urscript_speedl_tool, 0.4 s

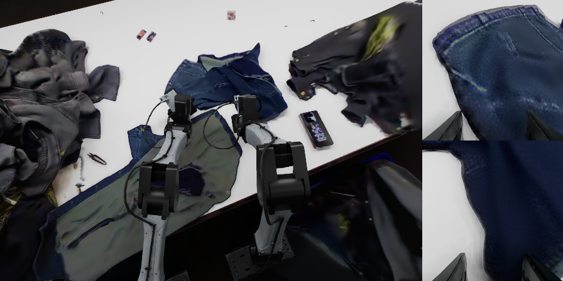R 135 790 470, 8 78 62, 98 -17 10, 41. L -125 802 556, -14 51 85, 81 -43 39, 50. Camera 826, 0 90 43, 100 0 0

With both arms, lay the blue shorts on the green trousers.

speedl(in_tool([-0.006, 0.000, 0.011, 0.00, 0.00, 0.00]), a=5) # right
rq_move(146) # right
speedl(in_tool([-0.009, -0.004, 0.006, 0.01, 0.01, 0.00]), a=5) # left
rq_move(127) # left
